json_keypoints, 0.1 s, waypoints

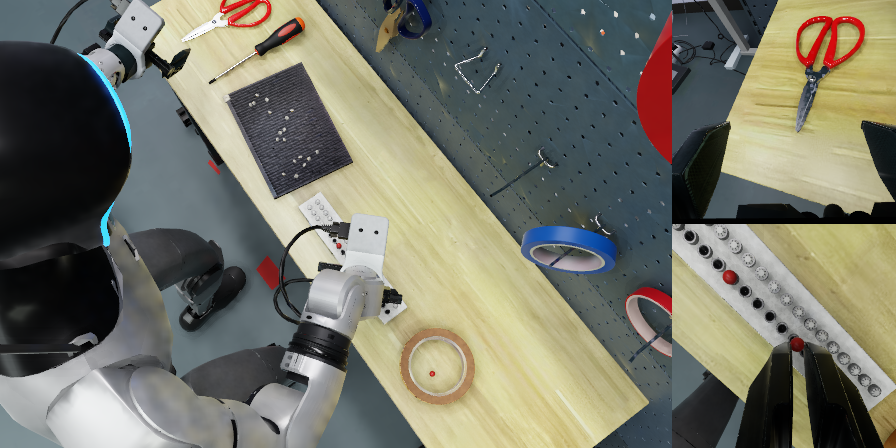R 262 -75 42, 24 24 -94, 75 -66 2, 7. L 201 406 78, 72 46 -52, 35 -89 -31, 82. Camera 144 -193 873, 15 23 -96, 85 -53 0
{"right": {"points": [233.4, -103.9, 154.9, 251.6, -65.8, 41.8, 271.7, -83.4, 42.2]}, "left": {"points": [115.1, 350.8, 140.5, 219.1, 360.9, 62.5, 183.9, 451.2, 93.7]}}

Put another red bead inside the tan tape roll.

{"right": {"points": [237.4, -134.0, 168.2, 256.5, -97.9, 54.8, 273.8, -113.0, 55.2]}, "left": {"points": [115.1, 350.9, 140.5, 219.1, 361.0, 62.6, 183.9, 451.3, 93.8]}}
